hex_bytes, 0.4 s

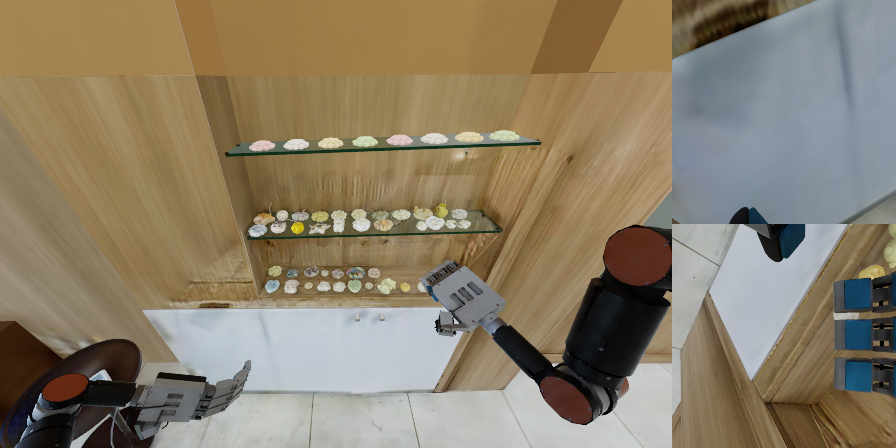R 295 551 421, 32 91 28, -14 34 -93, 39, tips -99 -62 138, -101 -114 137, -76 -132 134, -50 -148 131. L -426 765 342, -27 37 89, 96 4 27, 145, tips -105 36 147, -157 205 127, -127 222 126, -95 235 127. Base. Camera 691, 0 53 85, 100 1 0

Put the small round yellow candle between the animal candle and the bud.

8F48857F67FB8027FDB5780080080080080080080080080080080080080080080080080080000E8008008008008008008008008008008008008008007FA
